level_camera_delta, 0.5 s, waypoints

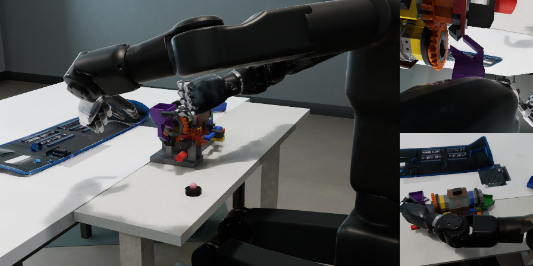R -72 318 1187, -81 48 34, -33 12 -94, 50, tips -34 80 169, -36 149 179, -33 94 115, -52 95 113, -70 99 108. L -153 306 1079, 69 52 49, -67 22 71, 42, tips 3 85 165, 5 148 178, 14 99 111, 32 102 111, 50 107 111. Camera 466, 0 30 95, 100 0 0

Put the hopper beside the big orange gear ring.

R502503508499500500452t500500500 L500500500500500500497t500500500i500500500
